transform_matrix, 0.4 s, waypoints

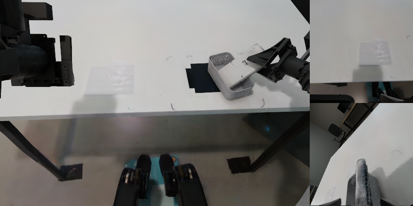R 532 -315 93, 82 51 -26, 13 -60 -79, 72. L 340 254 230, 74 1 -67, 1 -100 -1, 74. Camera -14 28 614, 60 -1 -80, -1 -100 1
right matrix: 0.559 0.132 0.819 0.532 -0.609 -0.605 0.513 -0.315 0.563 -0.785 -0.257 0.093; gripper: 0.072
left matrix: 0.673 0.005 0.740 0.340 -0.006 -1.000 0.012 0.254 0.740 -0.013 -0.673 0.230; gripper: 0.074

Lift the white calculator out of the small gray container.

right matrix: 0.553 0.128 0.823 0.535 -0.609 -0.612 0.504 -0.313 0.568 -0.781 -0.260 0.092; gripper: 0.070
left matrix: 0.673 0.005 0.740 0.340 -0.006 -1.000 0.012 0.254 0.739 -0.013 -0.673 0.230
